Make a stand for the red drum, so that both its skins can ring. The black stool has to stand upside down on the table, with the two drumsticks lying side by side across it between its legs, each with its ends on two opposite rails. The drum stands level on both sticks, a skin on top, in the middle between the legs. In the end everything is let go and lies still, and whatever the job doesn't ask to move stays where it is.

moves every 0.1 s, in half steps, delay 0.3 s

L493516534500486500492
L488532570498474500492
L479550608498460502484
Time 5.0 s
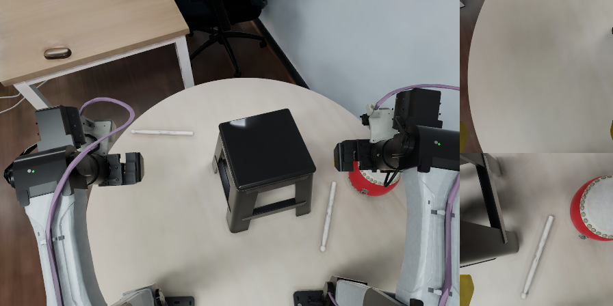C560 R570652332499590543600499504094 L430649325496588547600501507094

L471560628503448504488
L466560635509440506482
L465556638514434509488
L465556638518432511482
L465554640521432512488
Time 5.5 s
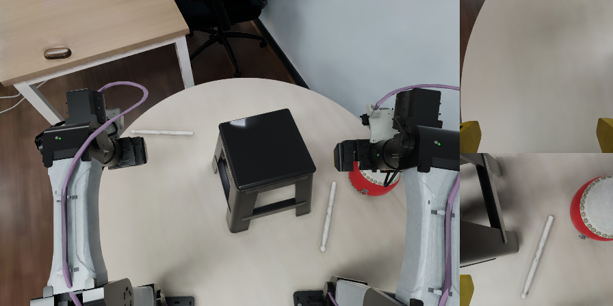C560 R570652332499590543600499504094 L430659340489591540598502522073

L465550640527432513484
L465548638531432514490
L466554633534432516495
L467560629536432517500
L468566623539434519500
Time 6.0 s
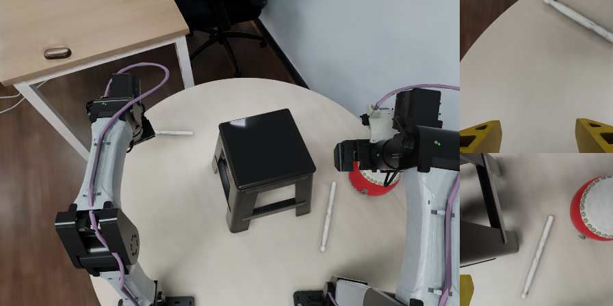C560 R570652332499590543600499504094 L426677364470590533583507555046

L467572619540436518500
L467572611542438518500
L468570602542440518500
L472556583540448518500
L475544568536456517500
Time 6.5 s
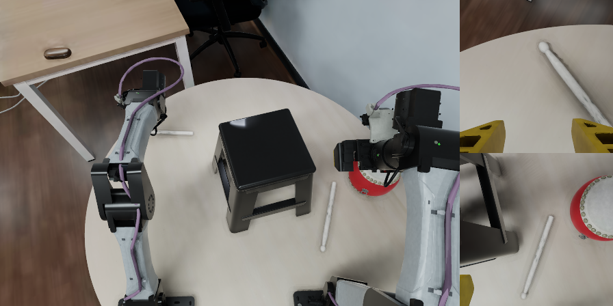C560 R570652332499590543600499504094 L423696387451582531558504582043

L478522543529466514500
L482508530523474512500
L485496515515482511500
L488490511510488508500
L491494504506494507500
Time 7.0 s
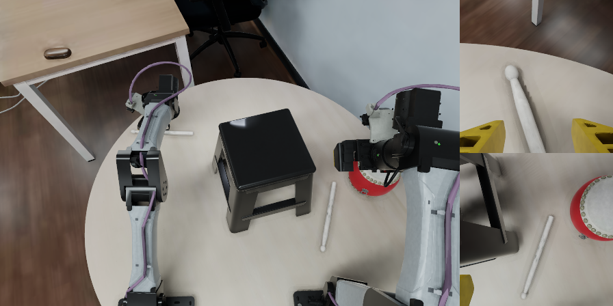C560 R570652332499590543600499504094 L420710401438573530535491593043

L492498500502496508500
L494500499502496508500
L493502497499496506500
L495504497499496506500
L498506498
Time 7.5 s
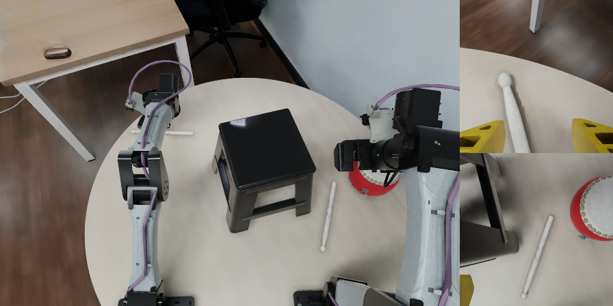C560 R570652332499590543600499504094 L419709403436570531531486594043

L498506498
L500506500
hold
hold
L500496502
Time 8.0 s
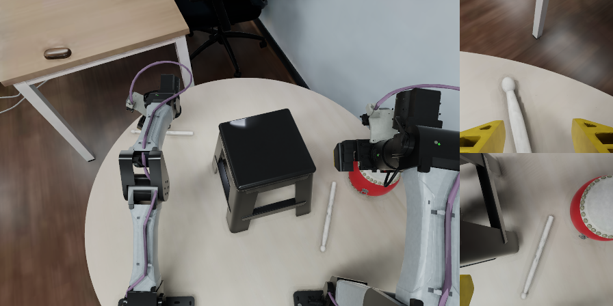C560 R570652332499590543600499504094 L418709403433568530530488595043

L500494502
hold
hold
hold
hold
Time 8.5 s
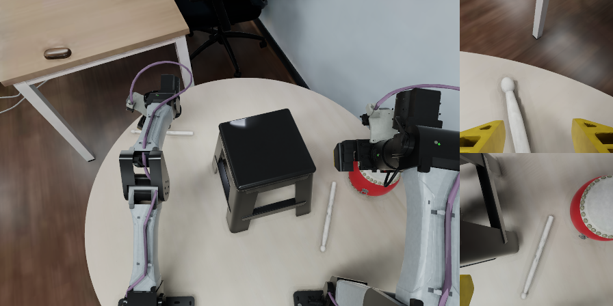C560 R570652332499590543600499504094 L418709403433567530530487595043

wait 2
L499524494498498498500
L498546490498496500500
L498562488498494500495
L497574486496494501495
L497562495
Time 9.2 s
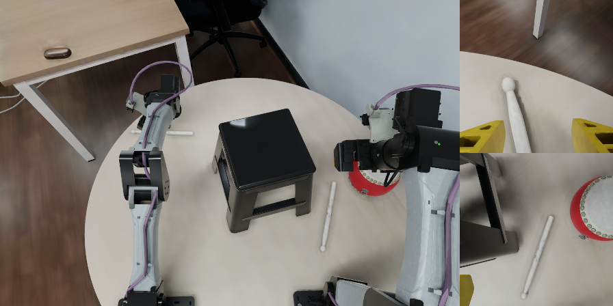C560 R570652332499590543600499504094 L418710403433568530529488595043

L498548498
L498530500
L498520500
L498514500
L498512498
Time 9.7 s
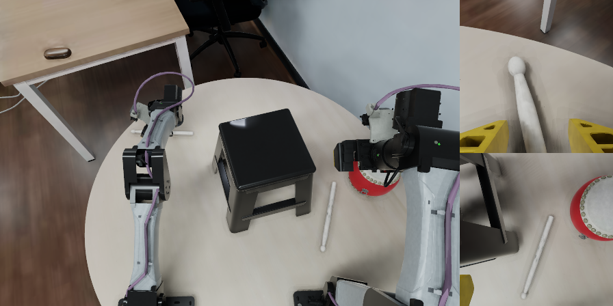C560 R570652332499590543600499504094 L418721401432569526527490596039

L497512496
L499514494
L499514494
L499510496
hold
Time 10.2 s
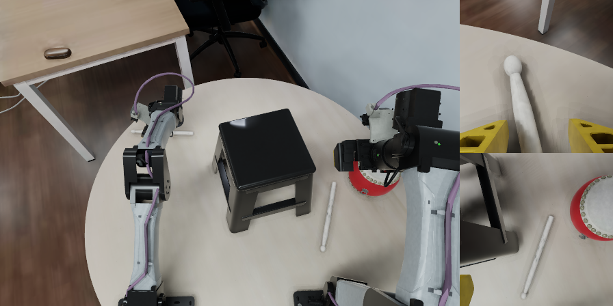C560 R570652332499590543600499504094 L418721401432568527527489596039

hold
hold
hold
hold
L499506496
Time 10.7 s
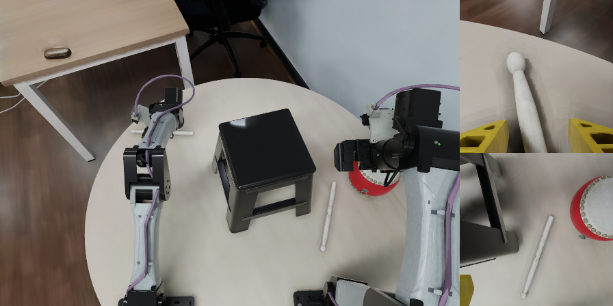C560 R570652332499590543600499504094 L418723401432568527527489596039

L499508496
L499506496500500500493
L500500500502500498493
hold
hold
hold
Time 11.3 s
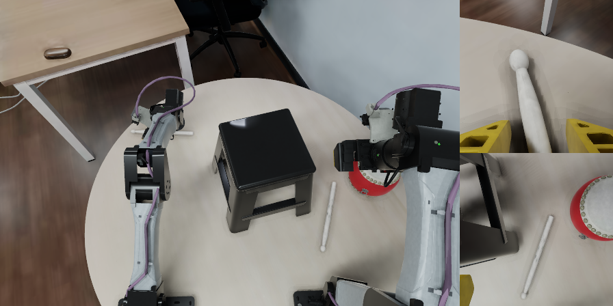C560 R570652332499590543600499504094 L418724400431567526527490596034

hold
L504500501501502496476
L504500501501502496476
L505498503501502496488
L505498503499502496495
L507498503499502496495
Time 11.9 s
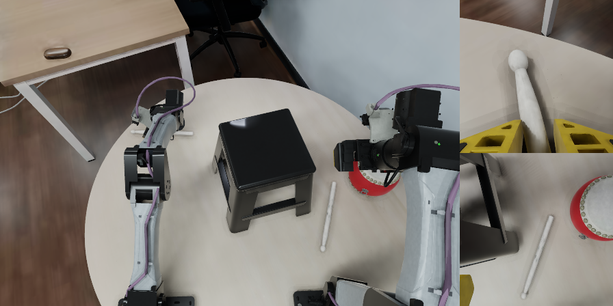C560 R570652332499590543600499504094 L418724400430567526526490596017

L504496501499502496495
L502478498
L501460494497504496490
L490446471493512497490
L477434449488518500490
L459432421486528503490
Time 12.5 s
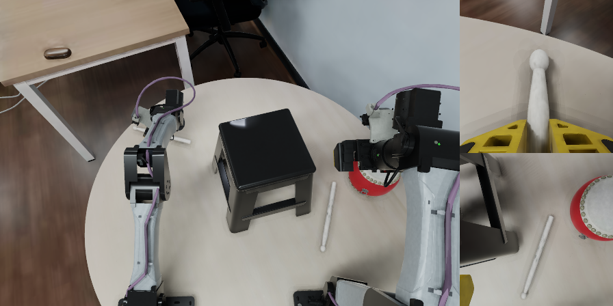C560 R570652332499590543600499504094 L418724400432568527527489596013

L444432414491534504490
L437442403497540507490
L440446408504544509490
L449454410511546514490
L456456415515548515490
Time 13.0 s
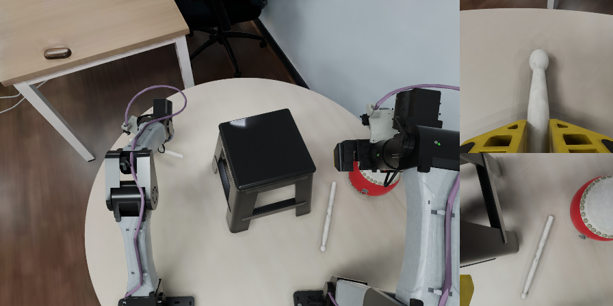C560 R570652332499590543600499504094 L416721382441577526540500592013

L460458416520546518490
L461456420523544522490
L464464436525540523490
L469470447526534525490
L472482475523526524490
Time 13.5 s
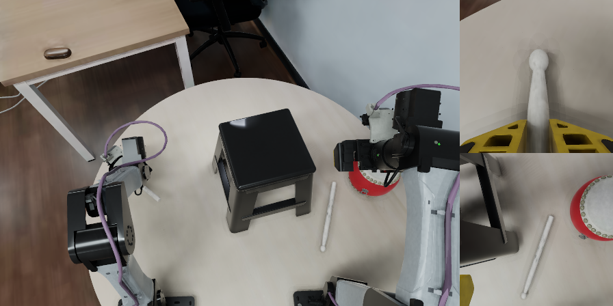C560 R570652332499590543600499504094 L409721353452579537563501578013

L476488495521518522490
L477490515518512519490
L479498517513506516490
L477498517509500514490
L480498512507498513490
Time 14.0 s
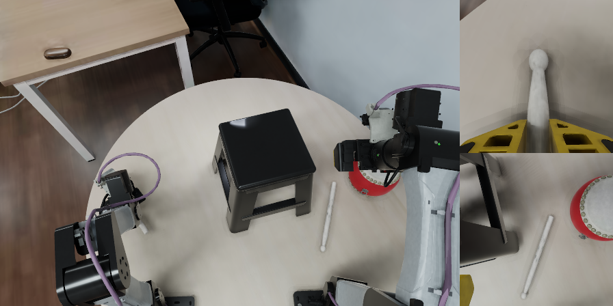C560 R570652332499590543600499504094 L407723339457574552576499565013

L480498504502496512490
L482498500502496510490
L482496500500496510490
L481496498500496508490
L481496498500494508490
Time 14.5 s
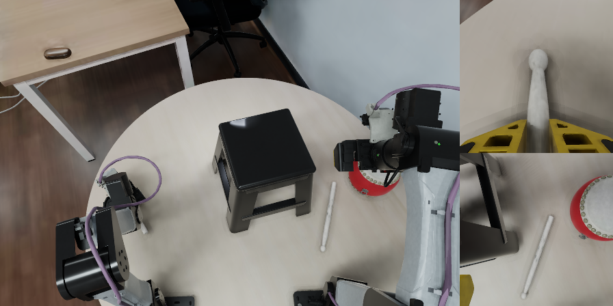C560 R570652332499590543600499504094 L406724342457570557578497563013

L481496498500494508490
L484496499500494508490
L484496499500494508490
L487496498501496506490
L492496500
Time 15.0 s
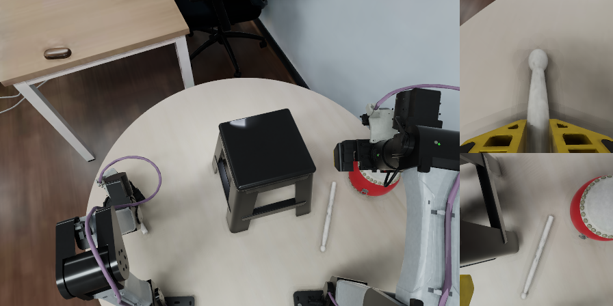C560 R570652332499590543600499504094 L406724342456570557578498563013

L494496501
hold
hold
hold
hold
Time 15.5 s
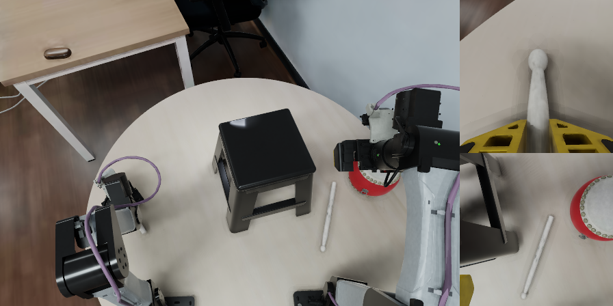C560 R570652332499590543600499504094 L404724341453569555577500564013

hold
hold
L502502500500500500519
L502502500500500500519
L502502500498500500515
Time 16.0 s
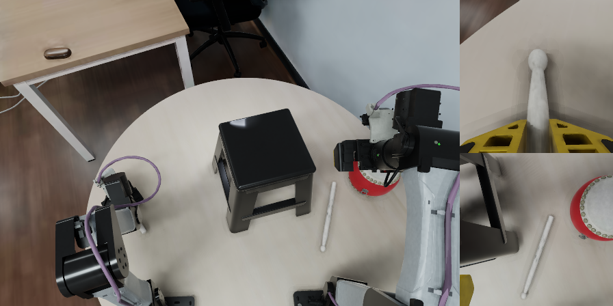C560 R570652332499590543600499504094 L404723342453568556577500564013

hold
hold
hold
L504476499500502498500
L506452499
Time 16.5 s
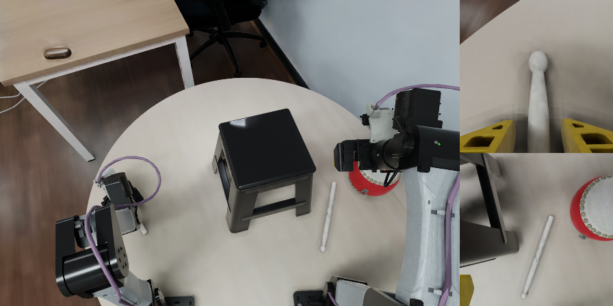C560 R570652332499590543600499504094 L404724342452568556576500564030

L521426502504508489500
L533406512511514482500
L562414516515524464511
L588436511512532451511
L611462506510538437513
L626474505510542431508
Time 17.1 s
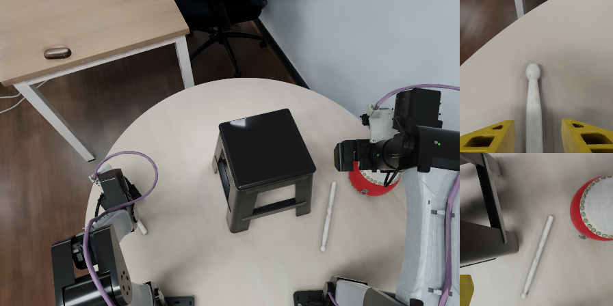C560 R570652332499590543600499504094 L406714342457568559579496562033

L634476507512544426511
L639472511513544424507
L643468510513546422510
L644462507513546422507
L646462505509548423505
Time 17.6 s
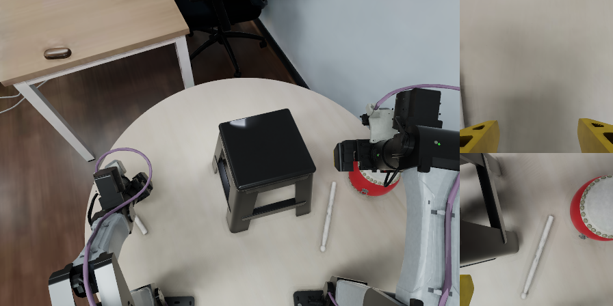C560 R570652332499590543600499504094 L424709343495573569583465543053

L645464499506550421500
L638464496505550423500
L634456495505552423500
L629454490503554426500
L624456487502554428500
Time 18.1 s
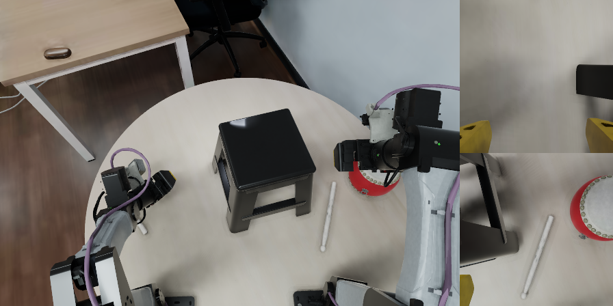C560 R570652332499590543600499504094 L448707343542563566568430523062

L613458485501554433500
L603460485502552438500
L583464487503546446500
L567466488505542456500
L545464493507532466500
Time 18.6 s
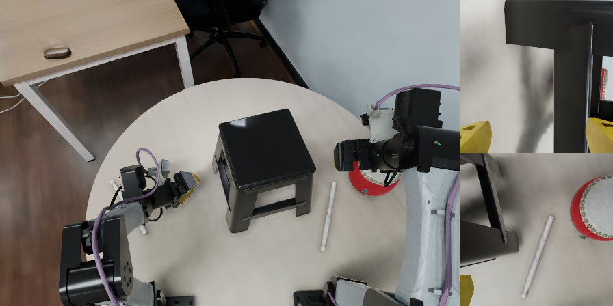C560 R570652332499590543600499504094 L470708340579540545539409512062

L532466496507524474500
L520466498507518482500
L514470497505514487500
L510474498504510489500
L509478496504510489500
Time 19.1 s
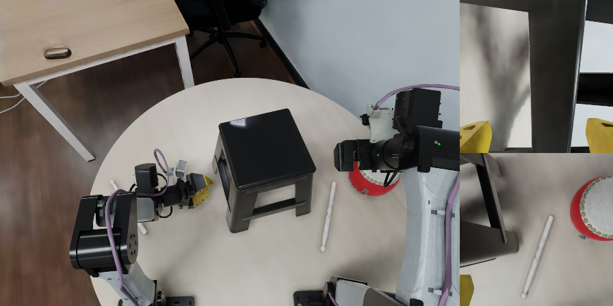C560 R570652332499590543600499504094 L480707339592524530522403509062

L509480496502510491500
L509482494500510492500
L507484496501508494500
L504490497501504496500
L501496496
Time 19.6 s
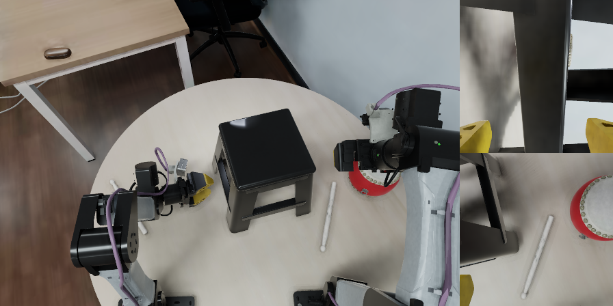C560 R570652332499590543600499504094 L481705339594521528520402506062

hold
hold
hold
hold
L517506505501500496500
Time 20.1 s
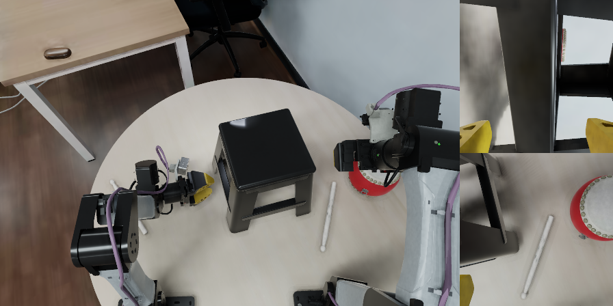C560 R570652332499590543600499504094 L482704339595518526517402505062

L537510509503500493500
L554516514504500489500
L557512519506498489500
L547498529510492490500
L539486533514490489500
L524482530513488491500
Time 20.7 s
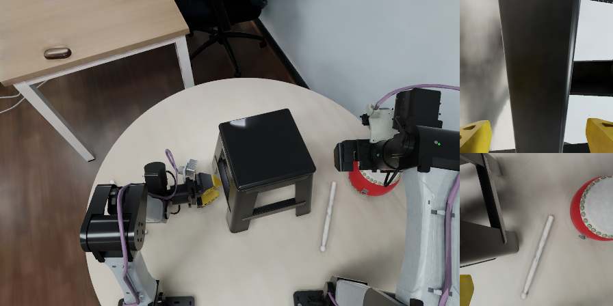C560 R570652332499590543600499504094 L489707338597515521513401507062

L513486526511488494500
L503484524509488496500
L500488522510490498500
L498494519506490499500
L499498516504492501500
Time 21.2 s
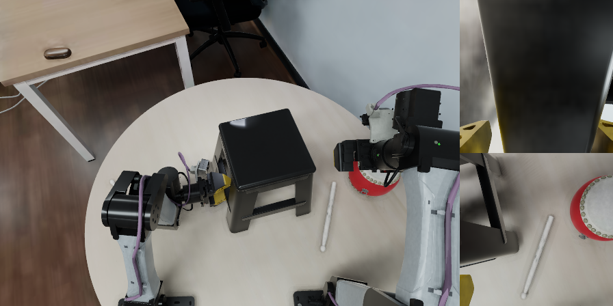C560 R570652332499590543600499504094 L496708340597509521508400505062

L497500515504492501500
L497500515504492501500
L498500513504494501500
L500500508
L499500506
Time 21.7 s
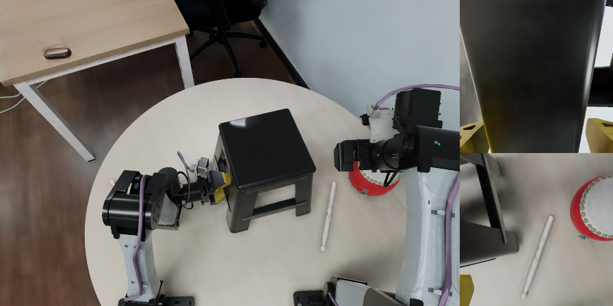C560 R570652332499590543600499504094 L496706341597508524507400503062

hold
hold
hold
hold
L500502498500500500460
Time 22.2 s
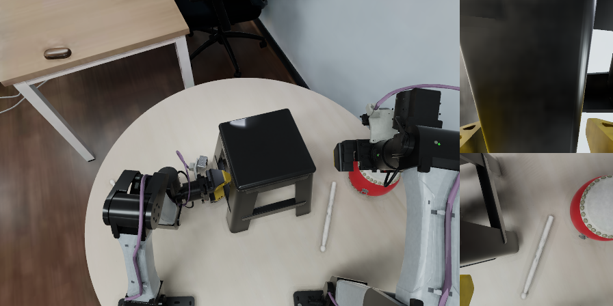C560 R570652332499590543600499504094 L496706342596508526507400502062

L500502498500500500460
L500500498500500500460
L500500498500500500462
L500500498500500500461
L500500498500500500461
L500478498
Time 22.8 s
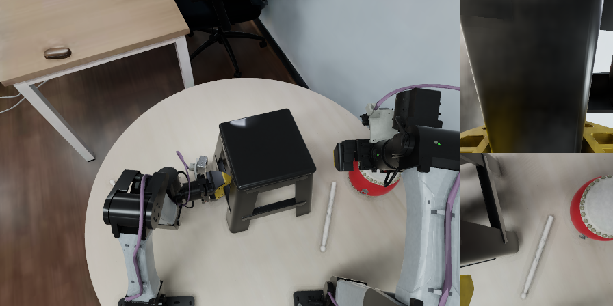C560 R570652332499590543600499504094 L496707342596508526507400502040

L500458498502500500490
L490436500508500500490
L480418504513498502490
L465406509527496505490
L449396519544494507490
L438390525564494512490
L438388525575494515490
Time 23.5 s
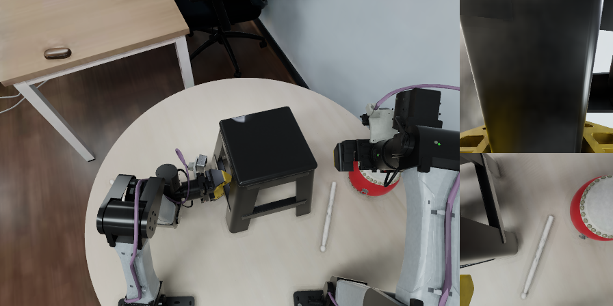C560 R570652332499590543600499504094 L495703342596510527509401506040

L446388523584498520490
L453382522591500524490
L462382522594500530490
L465384519596500531490
L469392517595498534490
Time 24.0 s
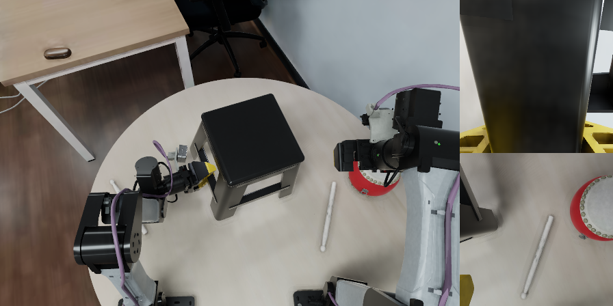C560 R570652332499590543600499504094 L482695348591512540519403486040

L469398517591496535490
L471402518589496535490
L473400518587494537490
L475400515588494539490
L474400513588494539490
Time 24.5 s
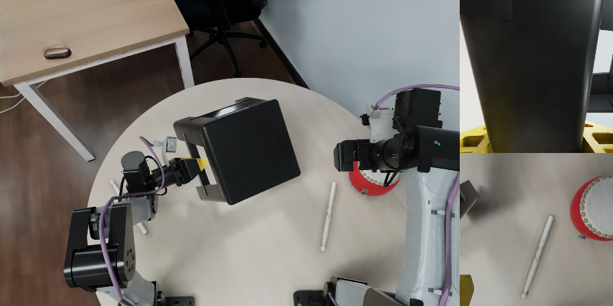C560 R570652332499590543600499504094 L476687351587512548538423449040

L476402513586494540490
L476402511584494540490
L479400508584494540490
L481396506584494540490
L482398504582496542490
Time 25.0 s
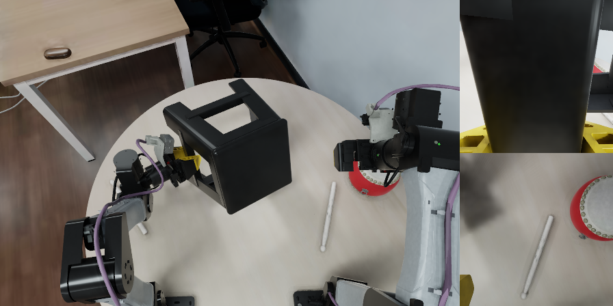C560 R570652332499590543600499504094 L471682354582511557556460427040

L484400501582496542490
L484400499580494543490
L485402499580494543490
L487404497580494543490
L489408494579494545490
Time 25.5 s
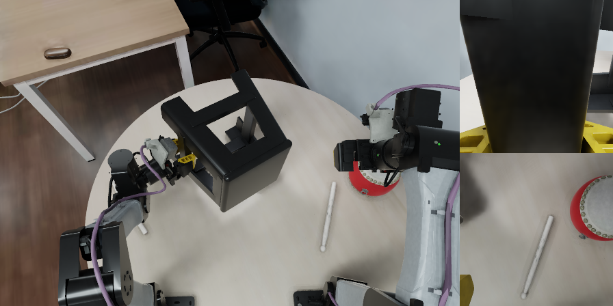C560 R570652332499590543600499504094 L468676355577509563563506422040

L490412490579494545490
L489412488579494547490
L493418485579494547490
L492422483577494548490
L494426483577494550490
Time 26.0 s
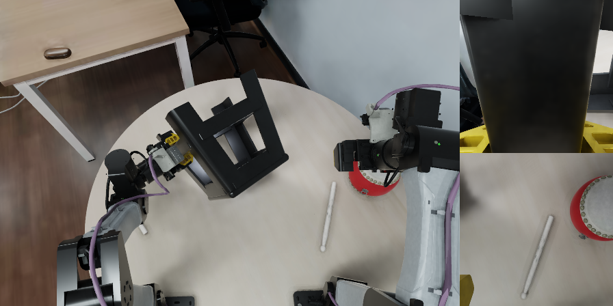C560 R570652332499590543600499504094 L467672356573507568556550434040

L496426482580494551490
L499428484580494551490
L499438486578494553490
L498446488574492550490
L496450491569492549490
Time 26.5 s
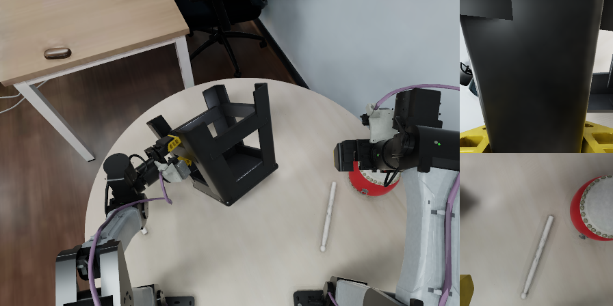C560 R570652332499590543600499504094 L466670354572505570537582456040

L494454493562490543490
L493458495555490538490
L493462497547492529490
L493464497541492522490
L494464499533494514490
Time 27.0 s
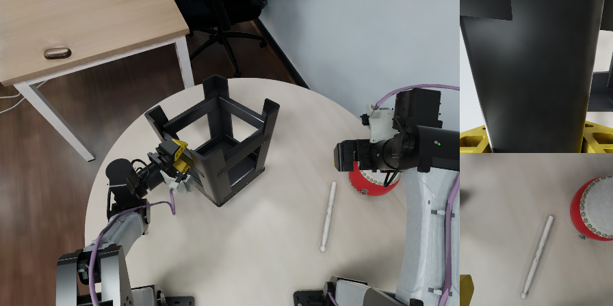C560 R570652332499590543600499504094 L467671352571505570511598481040

L492464502530494508490
L491460504526494505490
L491458504523494503490
L493456504521494502490
L493454504521494502490
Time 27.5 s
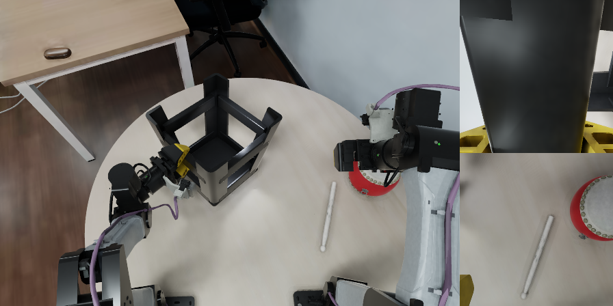C560 R570652332499590543600499504094 L468674351570505571501600492040

L493454504520494500490
L493454504520494500490
L493454504520496500490
L496456501518498500490
L498456498518500500490
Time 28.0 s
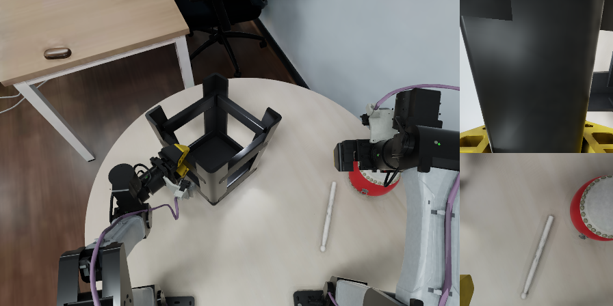C560 R570652332499590543600499504094 L467674351570505572500600493040

L501458496518502500490
L501462496516502501490
L501468496515502503490
L503476495511502502490
L502488498506502501490
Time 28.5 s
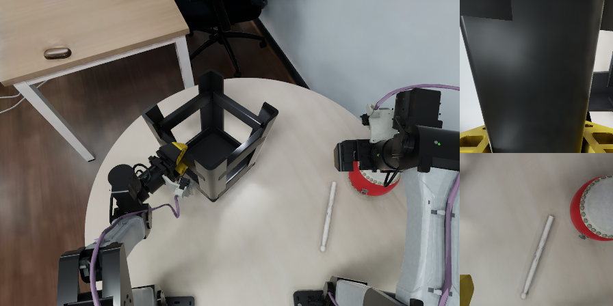C560 R570652332499590543600499504094 L466672352567503574501600495040

hold
hold
L499506504
L499506504
L499506504
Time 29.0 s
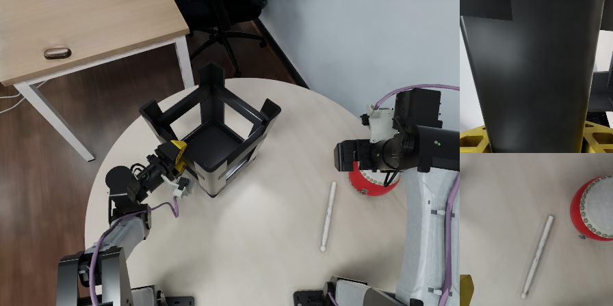C560 R570652332499590543600499504094 L467668351568498573500600502040

L499506504
L499506504
L499506504
L498506502
L498506502
L498504502
L500504502
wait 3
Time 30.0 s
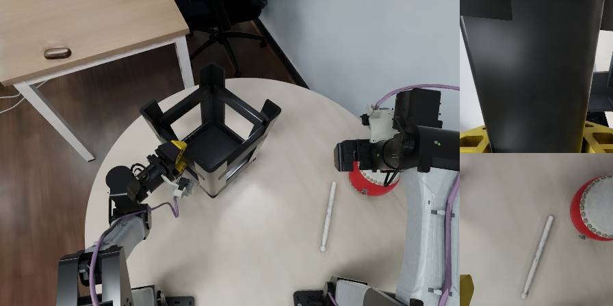C560 R570652332499590543600499504094 L467668351568498573501600502040

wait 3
L498514498
L493530497
L491540496502502498490
L490544490
L493538487
L499526484506504499490
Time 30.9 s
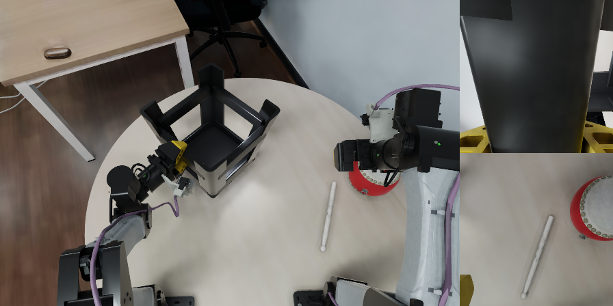C560 R570652332499590543600499504094 L466671352568499574501600501040

L503518485508504498490
L503522485
L501522485
L501522485498502500490
L502520487496502501514
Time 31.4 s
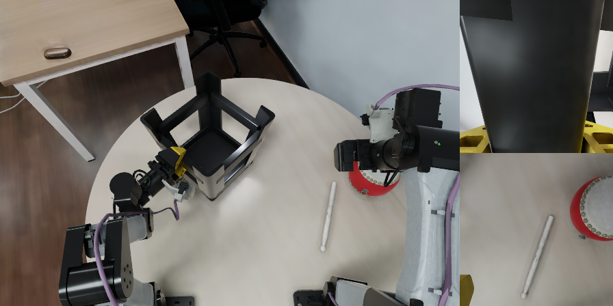C560 R570652332499590543600499504094 L464678352567498574502600501040

L502518487496502501509
L502520487496502501507
L502530487487502498500
L502536489483502497500
L500538490483502497500
